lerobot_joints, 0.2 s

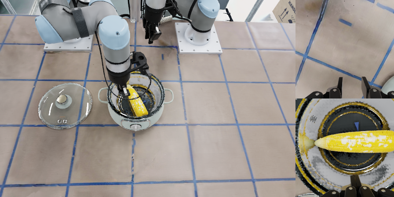R joints 111 -77 100 -113 -90 -92, 478 -54 159, 0 0 -100, 92 39 0, 3. L joints -124 -68 -132 -65 88 -148, 197 63 175, 3 -7 -100, 92 40 0, 33. Camera 867 0 804, -49 6 -87, 3 100 6
{"right_j1.pos": 111.1, "right_j2.pos": -77.2, "right_j3.pos": 100.4, "right_j4.pos": -112.9, "right_j5.pos": -90.5, "right_j6.pos": -91.9, "right_grip.pos": 4, "left_j1.pos": -123.7, "left_j2.pos": -68.4, "left_j3.pos": -131.7, "left_j4.pos": -65.5, "left_j5.pos": 88.1, "left_j6.pos": -148.0, "left_grip.pos": 37}

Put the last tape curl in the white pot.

{"right_j1.pos": 112.1, "right_j2.pos": -70.9, "right_j3.pos": 105.0, "right_j4.pos": -123.5, "right_j5.pos": -90.5, "right_j6.pos": -91.7, "right_grip.pos": 0, "left_j1.pos": -137.6, "left_j2.pos": -56.6, "left_j3.pos": -139.7, "left_j4.pos": -67.5, "left_j5.pos": 88.5, "left_j6.pos": -161.4, "left_grip.pos": 37}
